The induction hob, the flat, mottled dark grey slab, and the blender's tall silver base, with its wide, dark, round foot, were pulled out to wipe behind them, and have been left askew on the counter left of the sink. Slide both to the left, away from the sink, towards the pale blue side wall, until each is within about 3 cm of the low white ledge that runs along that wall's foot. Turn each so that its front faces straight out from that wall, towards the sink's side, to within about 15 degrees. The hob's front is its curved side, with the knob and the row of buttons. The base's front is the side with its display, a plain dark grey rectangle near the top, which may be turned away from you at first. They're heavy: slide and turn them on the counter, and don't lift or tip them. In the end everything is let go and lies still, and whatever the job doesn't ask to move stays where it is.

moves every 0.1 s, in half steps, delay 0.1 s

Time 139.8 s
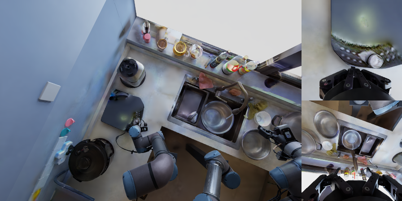C583 R664713239504588548401498513088 L469835226500600500540500592000

L463488497
L463488497500504500500
L500500500500500500500
L500500500
L504502501
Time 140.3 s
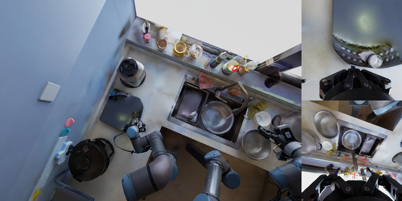C583 R664713239504588548401498513088 L465834225501600499542500591000

L504502501
L504502501
L504502499
hold
hold
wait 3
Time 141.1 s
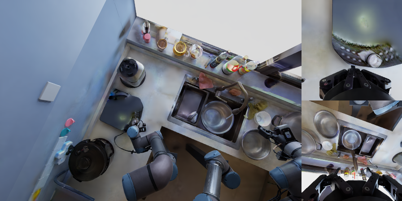C583 R664713239504588548401498513088 L466834226500600500542500591000

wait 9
L496498501
L494496501
L490494500
L488494500
L486492501500502500500
L484492501
L480490502
L480490504
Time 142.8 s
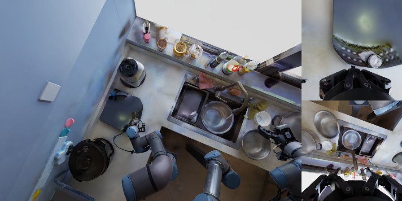C583 R664713239504588548401498513088 L464834225501600499542501591000

L480492504
L483492505
L490492502
L500500500
hold
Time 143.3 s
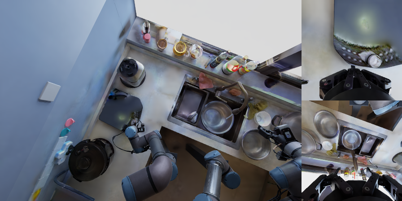C583 R664713239504588548401498513088 L463833225501600499542501591000

hold
hold
hold
hold
hold
